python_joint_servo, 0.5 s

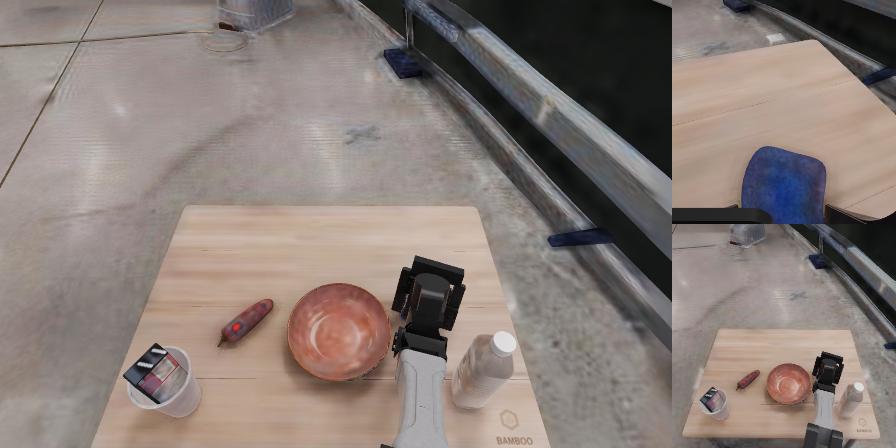R joints -16 147 115 4 5 3, 643 -200 11, 81 -33 -48, -38 -93 -1, 74. Camera 235 0 741, 66 -1 -75, -2 -100 -1
arm.servo_j([-0.284, 2.569, 2.004, 0.063, 0.086, 0.055])
arm.gripper.move(0.074)

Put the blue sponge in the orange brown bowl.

arm.servo_j([-0.286, 2.619, 2.006, 0.056, 0.094, 0.046])
arm.gripper.move(0.034)
